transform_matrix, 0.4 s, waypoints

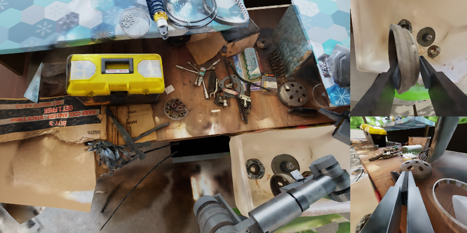R 746 -163 66, 58 78 -26, 80 -60 1, 0. L 459 -36 11, 7 -10 -99, 41 -91 12, 24. Camera 445 404 851, 31 3 -95, 4 -100 -2
right matrix: 0.147 0.803 0.577 0.746 0.210 -0.595 0.775 -0.163 0.967 0.007 -0.256 0.066; gripper: 0.000
left matrix: 0.911 0.407 0.066 0.459 0.412 -0.905 -0.105 -0.036 0.017 0.123 -0.992 0.011; gripper: 0.024

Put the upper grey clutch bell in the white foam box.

left matrix: 0.961 0.277 0.000 0.446 0.277 -0.961 0.008 -0.037 0.002 -0.007 -1.000 -0.143; gripper: 0.000
